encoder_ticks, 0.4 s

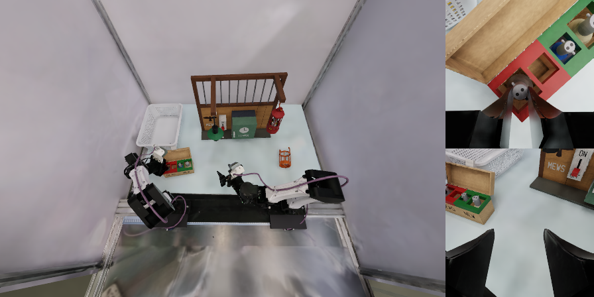R joints 87 76 24 50 53 2, 150 20 191, 83 56 -2, 56 -83 -2, 62. L joints 40 62 33 -41 44 64, 210 360 85, 63 -38 -67, -52 -85 0, 19. Camera -180 7 961, 50 2 -86, 1 -100 -2
3043,2913,2324,2619,2654,2075,62,2503,2757,2418,1578,2545,2781,19

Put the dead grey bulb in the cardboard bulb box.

3043,2913,2324,2619,2654,2075,63,2504,2763,2420,1582,2542,2782,0
